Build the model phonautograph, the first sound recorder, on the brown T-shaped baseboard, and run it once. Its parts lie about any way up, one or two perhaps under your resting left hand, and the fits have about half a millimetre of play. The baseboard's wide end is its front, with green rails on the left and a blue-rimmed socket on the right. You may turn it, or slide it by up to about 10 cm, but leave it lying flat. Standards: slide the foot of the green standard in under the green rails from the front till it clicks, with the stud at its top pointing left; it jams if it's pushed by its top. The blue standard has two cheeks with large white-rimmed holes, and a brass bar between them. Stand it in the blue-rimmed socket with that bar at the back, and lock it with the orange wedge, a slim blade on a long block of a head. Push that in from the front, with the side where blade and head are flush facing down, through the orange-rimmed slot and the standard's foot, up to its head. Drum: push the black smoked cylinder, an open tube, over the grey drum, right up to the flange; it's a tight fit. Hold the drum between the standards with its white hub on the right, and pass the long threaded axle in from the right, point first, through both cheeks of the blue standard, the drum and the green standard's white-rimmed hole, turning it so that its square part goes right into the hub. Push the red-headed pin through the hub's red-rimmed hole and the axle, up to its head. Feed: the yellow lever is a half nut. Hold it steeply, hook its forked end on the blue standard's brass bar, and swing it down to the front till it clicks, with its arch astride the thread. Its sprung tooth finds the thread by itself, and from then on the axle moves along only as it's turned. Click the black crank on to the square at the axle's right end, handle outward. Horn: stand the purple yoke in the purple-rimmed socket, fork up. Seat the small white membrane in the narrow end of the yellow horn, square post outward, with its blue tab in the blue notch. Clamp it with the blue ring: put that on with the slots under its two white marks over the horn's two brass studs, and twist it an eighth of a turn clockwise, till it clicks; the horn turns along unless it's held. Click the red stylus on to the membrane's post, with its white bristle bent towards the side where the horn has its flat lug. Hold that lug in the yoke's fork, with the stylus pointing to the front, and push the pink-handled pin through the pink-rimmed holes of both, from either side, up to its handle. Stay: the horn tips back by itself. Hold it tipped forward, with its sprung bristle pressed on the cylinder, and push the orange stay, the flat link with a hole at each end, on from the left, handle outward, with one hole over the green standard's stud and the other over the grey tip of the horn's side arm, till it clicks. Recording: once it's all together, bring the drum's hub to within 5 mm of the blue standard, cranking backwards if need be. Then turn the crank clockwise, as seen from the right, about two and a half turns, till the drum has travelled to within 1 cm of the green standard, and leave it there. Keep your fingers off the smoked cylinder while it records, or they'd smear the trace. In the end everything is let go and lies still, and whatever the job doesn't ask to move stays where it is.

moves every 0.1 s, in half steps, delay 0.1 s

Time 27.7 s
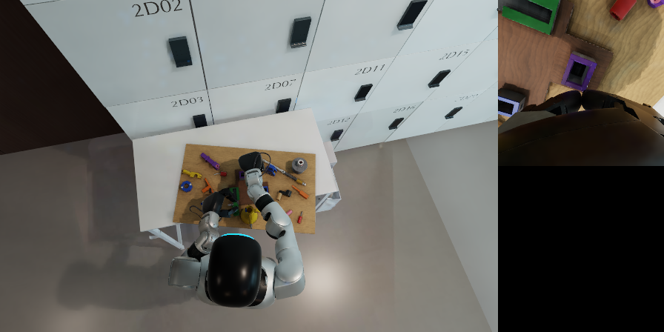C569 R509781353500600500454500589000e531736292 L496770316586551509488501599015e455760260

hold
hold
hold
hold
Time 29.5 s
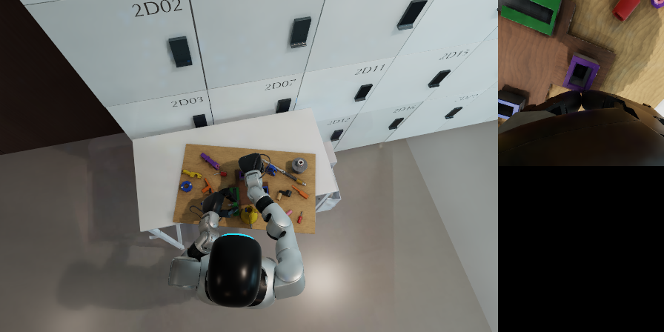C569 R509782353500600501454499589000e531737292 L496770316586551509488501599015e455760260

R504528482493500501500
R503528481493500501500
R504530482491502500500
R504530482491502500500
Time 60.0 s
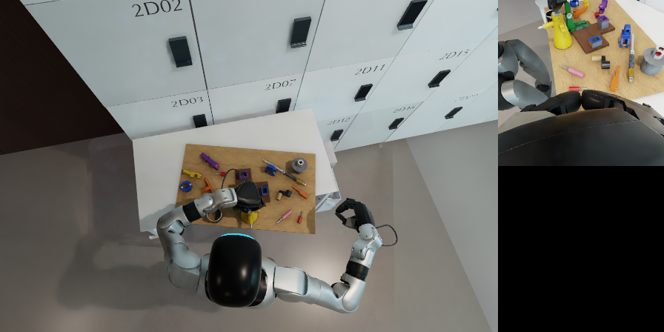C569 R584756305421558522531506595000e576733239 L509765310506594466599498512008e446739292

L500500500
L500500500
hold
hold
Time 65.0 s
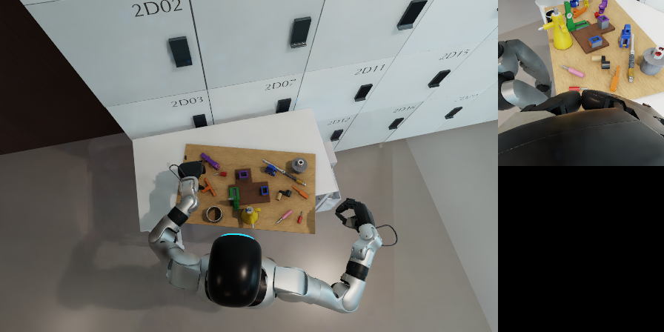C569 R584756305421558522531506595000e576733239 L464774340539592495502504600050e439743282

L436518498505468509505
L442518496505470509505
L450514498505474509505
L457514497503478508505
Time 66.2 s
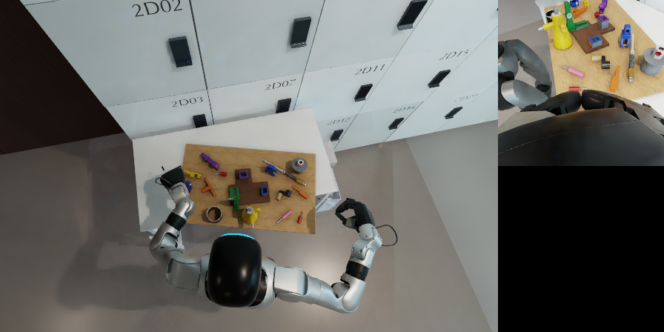C569 R584756305421558522531506595000e576733239 L447782339534593511467501595050e439747278

L487512498503492504505
L490506497502496505505
L495504497500498504505
L496502498500500504505
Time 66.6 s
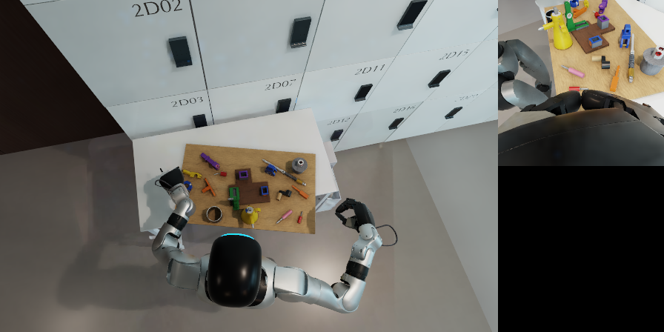C569 R584756305421558522531506595000e576733239 L446784339533593514463499593050e440748277

L496502498500502504505
L498502499500502504505
L496502498500502504505
L498500499499500502505
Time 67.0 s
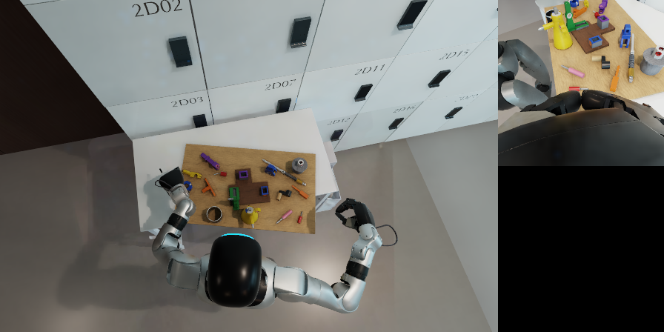C569 R584756305421558522531506595000e576733239 L446784339532594514463499593050e440748277

L501500498499500502505
L500500500499500502505
L500498500500500500505
L500498500500500500505
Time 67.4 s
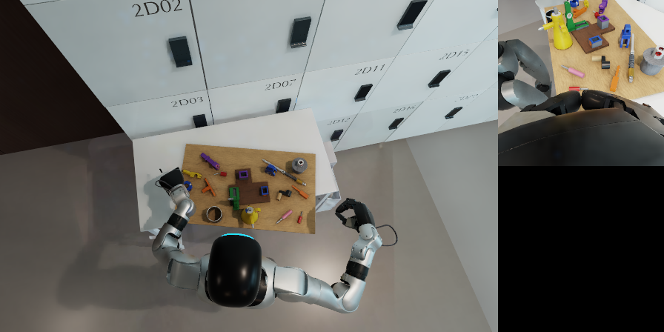C569 R584756305421558522531506595000e576733239 L445784339531594514463499593050e441748277

L501498503501500498505
L505510504500500500505
L506518505500500500505
L506524505500500500505
L505518504500502500505
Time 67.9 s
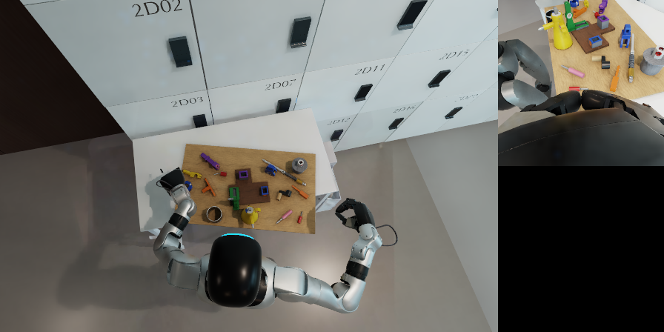C569 R584756305421558522531506595000e576733239 L446786339530594514463499593050e442749278

L506514505501500498505
L506514505501500498505
L509516504501500498505
L507518504500500500505
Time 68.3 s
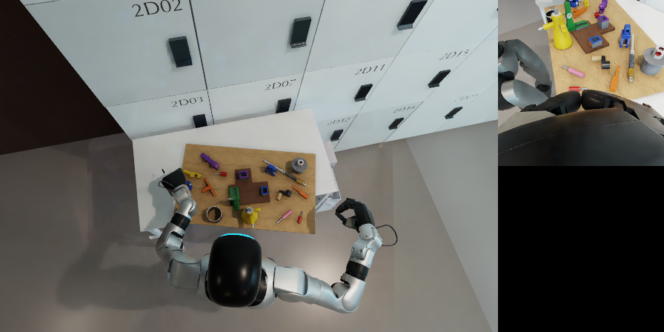C569 R584756305421558522531506595000e576733239 L446789340530594514463498593050e443750278

L507518504501500498505
L504512502501500498505
L504506502501500498505
L504502502498500499505
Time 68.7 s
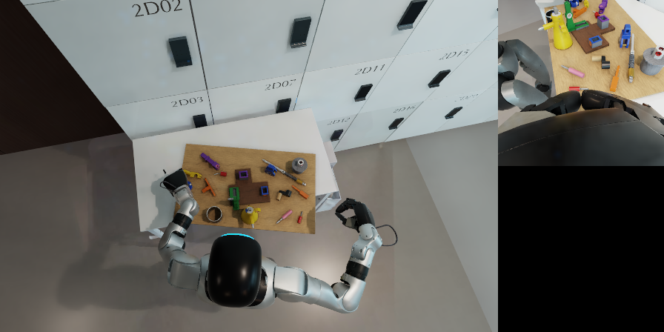C569 R584756305421558522531506595000e576733239 L447791340530594515463497593050e445750278

L503504499498500499505
L504504500499500497505
L505504498499502497505
L504504497498500499505
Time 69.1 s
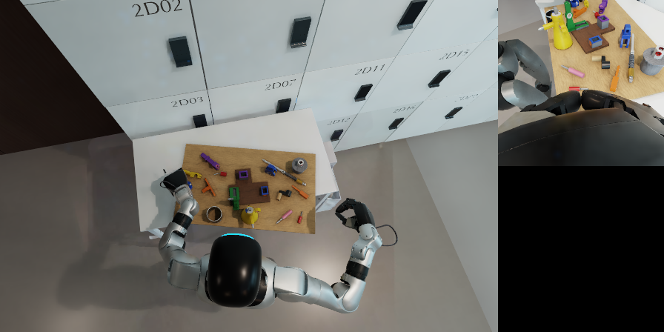C569 R584756305421558522531506595000e576733239 L447791341530594515463497593051e445750278

L501502498498500499505
L501502498500500500505
L501502498500500500505
L501502498498500499505
L502504496498500499505
L502504496498500499505
L502502496498500499505
L502504496498500499505
L502502496498500499505
L501502498498500499505
L502502496498500499505
L501502498498500499505
L501502498500500500505
L501502498500500500505
L501502498500500500505
L501502498500500500460
L501502498500500500460
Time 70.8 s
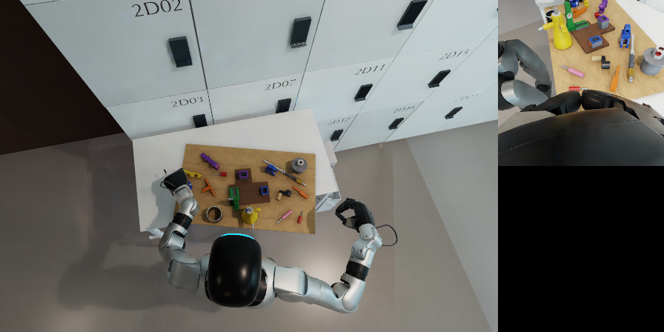C569 R584756305421558522531506595000e576733239 L447791340531594514463498593049e445750278

L500502500500502500460
L499502502500502500462
L499502502502502501462
L499502502502500501462
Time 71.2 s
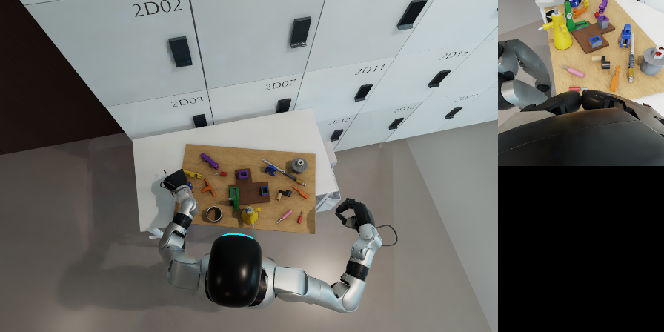C569 R584756305421558522531506595000e576734240 L447791340531594514463499593042e445750278

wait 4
R472502511498494504514 L498486499
R446506525497488510514 L496470498
R435508528498486513513 L498462499
R429516523497486514539 L505448513505506503490
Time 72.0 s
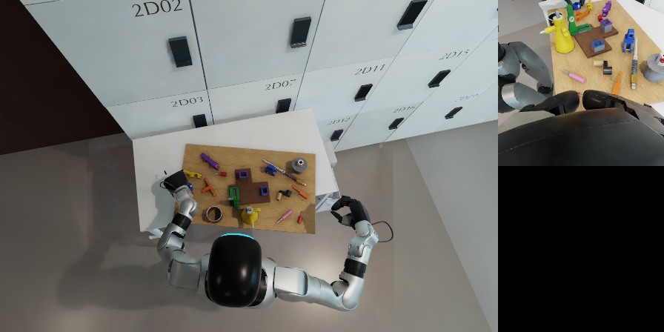C569 R579756307419556518527507596004e576734241 L448790339533594512463501593042e444750278

R423522520500486513537 L517442520506510501490
R419524520500484513529 L524436523509514500490
R417524520501482512538 L538438523510520498490
R416524517501480512532 L547442523510524498490
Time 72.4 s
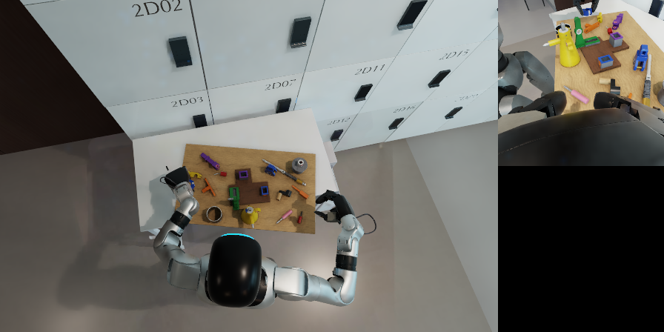C569 R566760311414550511518509598032e575738244 L452782340535593509470502595042e442747280

R415526514502480510525 L553444524510528498490
R414526511503480508517 L553448519508528497490
R415526510504480506512 L552450517508530497490
R416524508505480507509 L551452514509528495490
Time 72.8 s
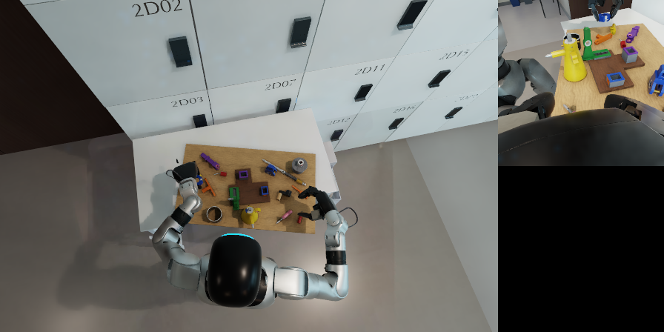C569 R552763314410544502506508600053e572742248 L461775342539592504485502599042e441745283

R415526505505480507507 L552454512509530495490
R413526504506480505506 L552454508508530497490
R411526503508480506506 L550454507508530497490
R413528500509480504506 L550456502508530497490
